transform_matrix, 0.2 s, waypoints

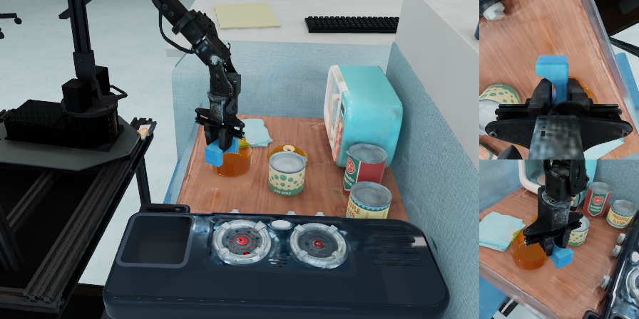R 240 -21 97, -1 0 -100, -90 44 1, 18. Camera 359 -663 520, -10 81 -58, 99 13 0
matrix: -0.437 -0.899 -0.011 0.240 -0.899 0.437 0.003 -0.021 0.002 0.011 -1.000 0.097; gripper: 0.018

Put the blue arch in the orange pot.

matrix: -0.284 -0.959 0.001 0.243 -0.959 0.284 -0.005 0.007 0.005 -0.002 -1.000 0.101; gripper: 0.000
